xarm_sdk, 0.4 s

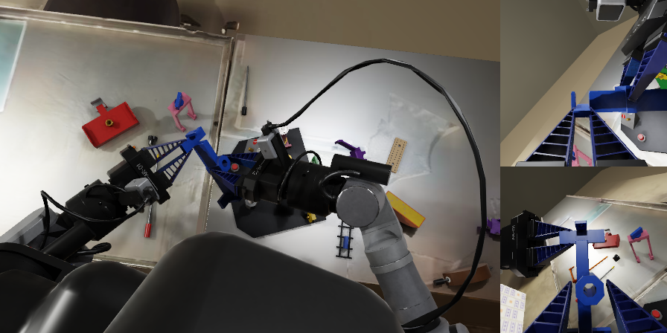R 296 120 248, 2 96 -28, 85 -16 -50, 47. L 295 190 287, 86 -50 -11, -47 -68 -56, 20. Camera 140 -1 973, 23 9 -97, 35 -94 0
right.set_servo_cartesian([295.6, 120.5, 248.2, -119.5, -54.7, 23.9])
right.set_gripper_position(390)
left.set_servo_cartesian([295.0, 189.5, 287.3, -100.9, -55.2, -111.0])
left.set_gripper_position(164)

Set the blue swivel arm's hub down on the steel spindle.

right.set_servo_cartesian([295.6, 120.5, 247.1, -119.3, -54.3, 23.6])
right.set_gripper_position(44)
left.set_servo_cartesian([294.9, 189.6, 287.1, -100.9, -55.2, -111.0])
left.set_gripper_position(0)
